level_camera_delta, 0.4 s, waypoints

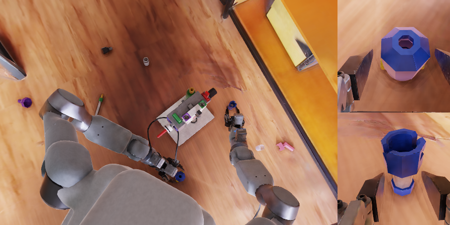R 315 1399 329, 0 50 87, 100 -1 0, 42. L 50 1379 -6, 60 70 -37, -52 -1 -85, 66. Camera 1427, 0 98 21, 100 0 0

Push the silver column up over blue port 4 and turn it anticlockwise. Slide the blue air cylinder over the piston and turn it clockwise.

R500502507500501500458 L504506497500499500460
